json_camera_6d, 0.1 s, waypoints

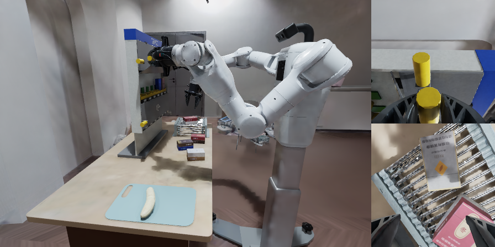R 39 -133 1380, -16 93 33, 77 33 -55, 66. L -146 -276 807, -77 -17 62, 0 -96 -27, 20. Camera 447, 0 -96 -27
{"right": {"position": [0.039, -0.133, 1.380], "rotation": [0.624, -0.168, 0.763, 0.765, 0.328, -0.554], "gripper": 0.066}, "left": {"position": [-0.146, -0.276, 0.807], "rotation": [-0.643, 0.205, -0.738, -0.001, -0.964, -0.266], "gripper": 0.020}}

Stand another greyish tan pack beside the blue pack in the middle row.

{"right": {"position": [0.051, -0.115, 1.403], "rotation": [0.535, -0.377, 0.756, 0.844, 0.206, -0.495], "gripper": 0.066}, "left": {"position": [-0.146, -0.275, 0.807], "rotation": [-0.641, 0.203, -0.740, -0.001, -0.965, -0.263], "gripper": 0.016}}
